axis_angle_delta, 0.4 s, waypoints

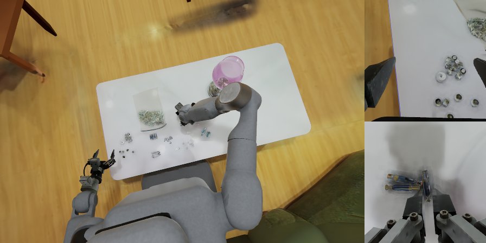R 369 -167 13, 0 0 -100, 51 -86 0, 12. L 294 335 183, 78 -20 -59, -24 -97 2, 88. Camera 193 -97 1232, 15 -3 -99, -23 -97 0

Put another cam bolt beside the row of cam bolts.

right position: 0.1 0.0 -0.1; rotation: 0.30 -0.87 -0.39 0.1; gripper: 0.0
